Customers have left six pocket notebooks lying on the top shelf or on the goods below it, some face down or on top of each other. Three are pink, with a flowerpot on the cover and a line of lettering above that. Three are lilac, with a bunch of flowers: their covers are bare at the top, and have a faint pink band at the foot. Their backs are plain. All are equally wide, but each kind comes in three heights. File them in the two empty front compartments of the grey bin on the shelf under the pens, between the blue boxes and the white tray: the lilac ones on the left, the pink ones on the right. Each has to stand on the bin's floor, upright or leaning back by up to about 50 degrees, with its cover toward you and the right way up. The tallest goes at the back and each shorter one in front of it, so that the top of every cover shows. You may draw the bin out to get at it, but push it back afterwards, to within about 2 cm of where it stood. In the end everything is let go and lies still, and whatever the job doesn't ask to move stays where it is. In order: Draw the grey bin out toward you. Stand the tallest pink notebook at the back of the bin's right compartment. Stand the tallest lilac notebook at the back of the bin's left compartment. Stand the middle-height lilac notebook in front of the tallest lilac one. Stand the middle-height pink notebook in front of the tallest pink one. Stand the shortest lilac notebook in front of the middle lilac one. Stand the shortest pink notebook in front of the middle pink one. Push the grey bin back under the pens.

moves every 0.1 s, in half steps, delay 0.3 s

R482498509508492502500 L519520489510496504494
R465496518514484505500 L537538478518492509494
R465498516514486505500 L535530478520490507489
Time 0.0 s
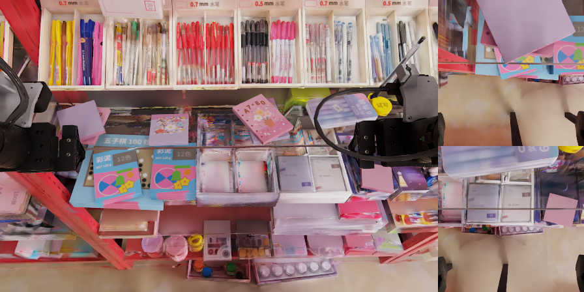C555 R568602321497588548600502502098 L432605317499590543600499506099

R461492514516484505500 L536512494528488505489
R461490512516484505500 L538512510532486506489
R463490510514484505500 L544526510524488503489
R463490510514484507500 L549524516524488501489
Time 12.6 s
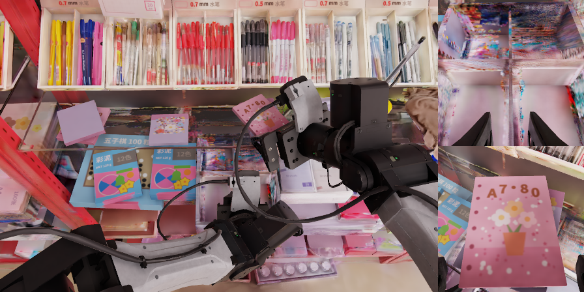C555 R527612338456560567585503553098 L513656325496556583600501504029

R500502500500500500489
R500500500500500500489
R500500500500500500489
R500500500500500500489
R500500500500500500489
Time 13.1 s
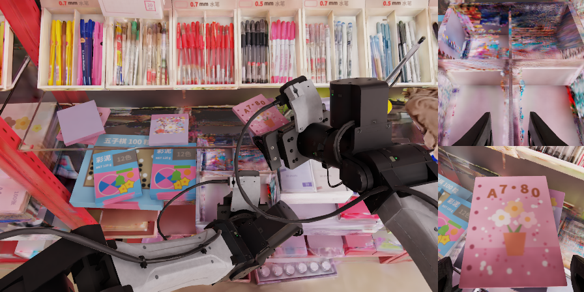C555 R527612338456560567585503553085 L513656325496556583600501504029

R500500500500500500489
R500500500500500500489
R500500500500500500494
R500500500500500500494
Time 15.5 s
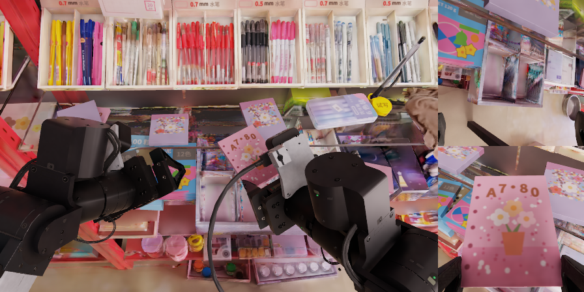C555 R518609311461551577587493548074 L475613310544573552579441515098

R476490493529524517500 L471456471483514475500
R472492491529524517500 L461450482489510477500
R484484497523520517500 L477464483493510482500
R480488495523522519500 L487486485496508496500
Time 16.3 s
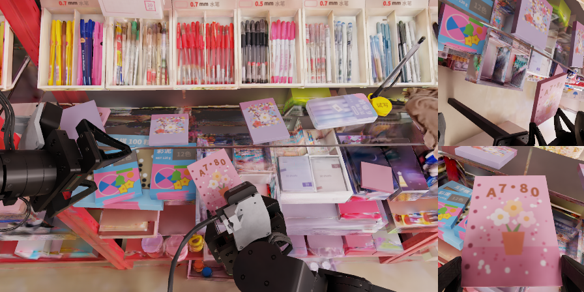C555 R503618301463533587589488543074 L459600308554571545569432525098

R471498481521518521500 L520538505505492522500
R465504478521516519500 L516540509507486524500
R463504478523516517500 L511538519509482526500
R465504478521514515500 L511536521507484524500
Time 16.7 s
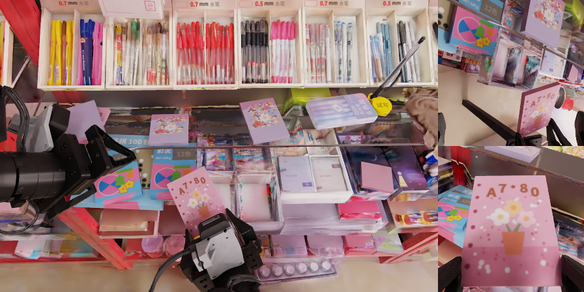C555 R494625295463526589589483542074 L462605307545577545578441523098

R463510482521514511500 L513540521507484526500
R461512488524514509500 L515542519508482530500
R470506493520512509500 L511536517507484524500
R481502519516510509500 L509536518509482524500
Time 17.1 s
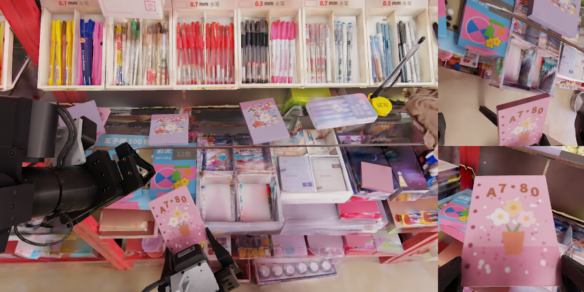C555 R487631291464518591590481539074 L465610307534581547584451523098

R488486539513510513500 L503536520509480526500
R488488549513510511500 L509542516507486526500
R488494547512508507500 L505534514507486522500
R488490537508504506500 L499526514505484518500
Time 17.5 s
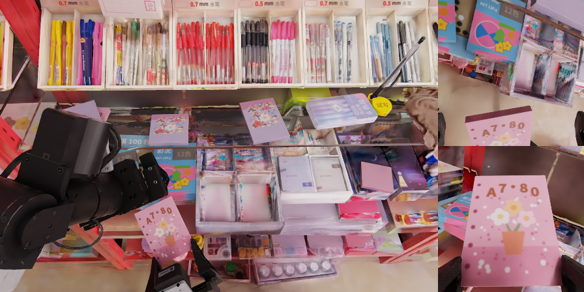C555 R480637291466509594591478535074 L470616307520584551590464524098

R491484530506502508500 L499520512505486516500
R491484526506502508500 L500516508503488512500
R491490524504502506500 L498518506503490510500
R489492521 L498518504501492510500
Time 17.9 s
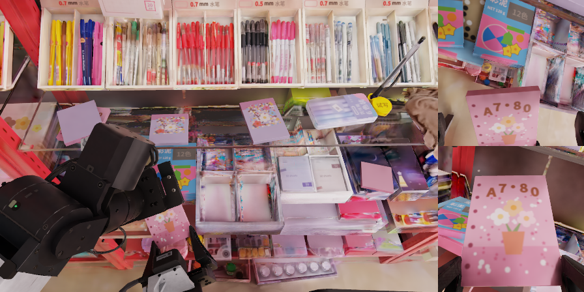C555 R479639297470506595592477531074 L472619308509584553593474526098

R489488521 L500520504501494510500
R487488523504500504500 L502520502499494510500
R487488519504500504500 L500518502500494508500
R489488513 L498516502500494506500
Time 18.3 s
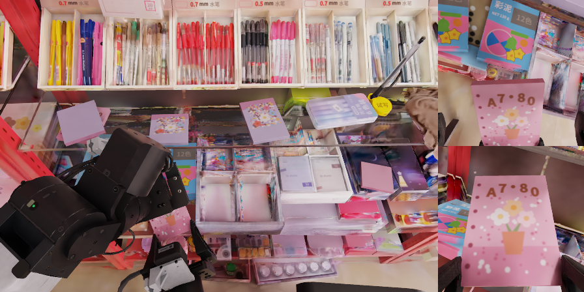C555 R479639300471505596593478529074 L472620308504583555594478527098

R490482507504500504500 L496516502498496504500
R490482507504502506500 L496516500
R492484508 L498516500
R492486508 L498516500
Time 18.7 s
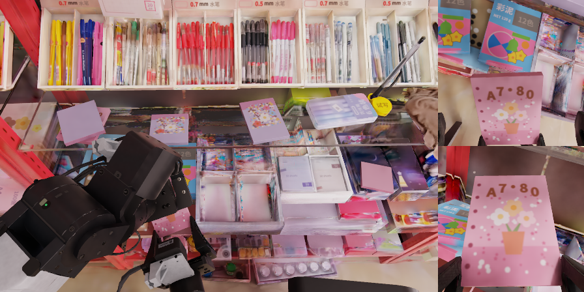C555 R479640301471504596593478529074 L473620309501583556594479528098

R496486506 L498514500
R498492504 L498508500
hold
hold
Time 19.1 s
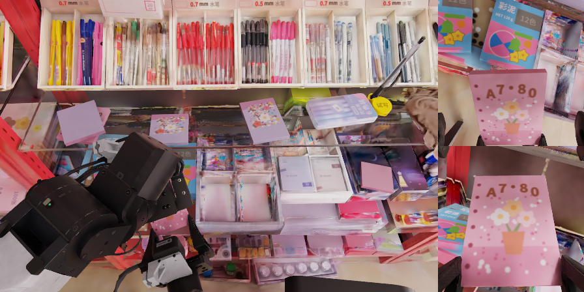C555 R478638302471502596594479529074 L472622309500583555594481529098

hold
hold
hold
L501508510502500498500
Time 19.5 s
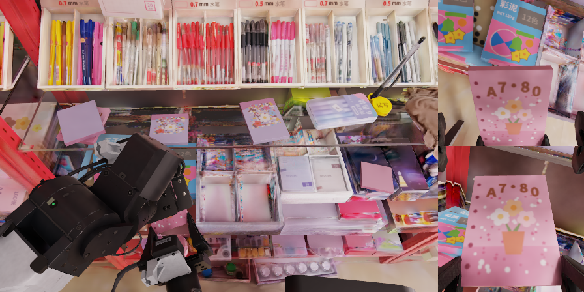C555 R478638302471502596594480529074 L472622309500584555594481529098

L503514518504500496500
L505522522506502496500
L503520524506502496500
L503510520506504496500
L505504518504504496500
L507504516504506496500
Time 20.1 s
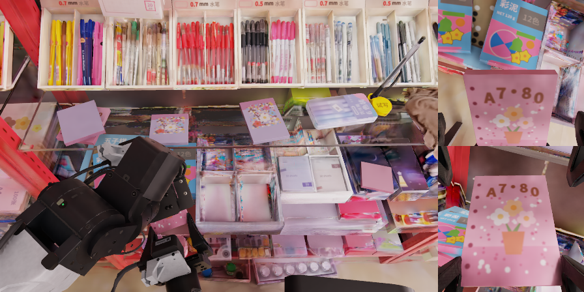C555 R478638302471502596594479529074 L472627311499583556593480530098

L507510514502506496500
L505514512500506498500
L505514512
L505514512
